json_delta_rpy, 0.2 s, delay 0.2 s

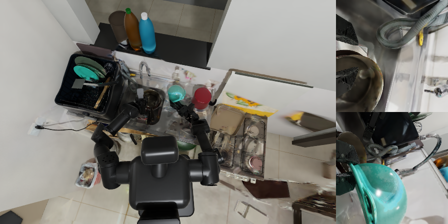R 534 -78 200, 71 69 -13, 64 -71 -29, 12. L 589 172 157, 65 13 -75, 9 -99 -10, 44. Camera 20 -44 1450, 32 0 -95, -3 -100 -1

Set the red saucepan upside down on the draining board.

{"right": {"position": {"x": -0.7, "y": -0.4, "z": -3.0}, "grip": 0.00}, "left": {"grip": 0.47}}
